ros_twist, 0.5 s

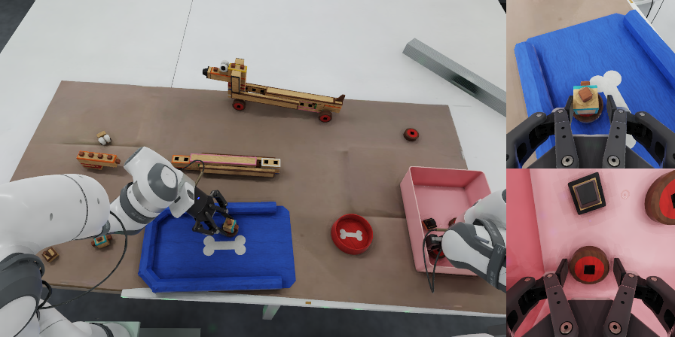R 321 -564 22, 0 0 -100, 3 -100 0, 65. L 345 84 48, -22 -67 -71, -95 31 1, 47. Camera 0 -1 975, 51 1 -86, 6 -100 2

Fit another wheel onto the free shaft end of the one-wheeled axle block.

right_twist: {linear: {x: 0.000, y: 0.000, z: 0.000}, angular: {x: 0.00, y: 0.00, z: 0.00}}
right_gripper: {position: 0.066}
left_twist: {linear: {x: 0.000, y: -0.001, z: 0.002}, angular: {x: 0.00, y: 0.00, z: 0.00}}
left_gripper: {position: 0.048}
